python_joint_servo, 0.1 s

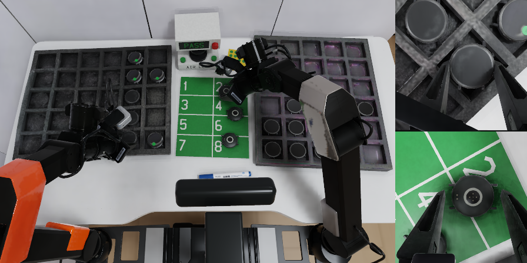R joints 27 130 -98 27 15 -29, 430 -63 23, 28 47 -84, 85 -52 0, 59. L joints -11 87 -37 7 -17 28, 270 226 47, 40 -38 -84, -69 -72 0, 46. Camera 9 25 790, 35 1 -94, -2 -100 -2
right.servo_j([0.479, 2.261, -1.707, 0.475, 0.265, -0.500])
right.gripper.move(0.059)
left.servo_j([-0.187, 1.512, -0.645, 0.125, -0.301, 0.495])
left.gripper.move(0.046)

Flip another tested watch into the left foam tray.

right.servo_j([0.479, 2.266, -1.693, 0.459, 0.266, -0.498])
left.servo_j([-0.183, 1.528, -0.632, 0.109, -0.308, 0.499])
left.gripper.move(0.034)
